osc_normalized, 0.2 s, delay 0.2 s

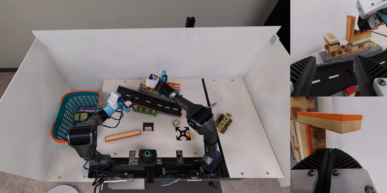R 491 -66 151, 69 -12 -71, 70 -12 70, 0. L 382 153 161, 76 -63 -18, -64 -77 -1, 59. Camera -196 35 1006, 56 2 -83, 0 -100 -2

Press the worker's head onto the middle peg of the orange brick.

[0.000, 0.002, 0.002, 0.000, 0.000, 0.000, 1.00, 0.000, 0.000, 0.000, 0.000, 0.000, 0.000, -0.27]
